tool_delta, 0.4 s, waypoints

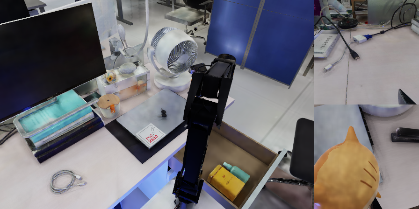R 172 553 697, -29 79 54, 88 0 47, 24. L -502 581 73, -60 19 77, 79 1 61, 87. Camera 921, 0 67 75, 100 0 0

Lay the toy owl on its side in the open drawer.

R397580434507460488476 L500500500
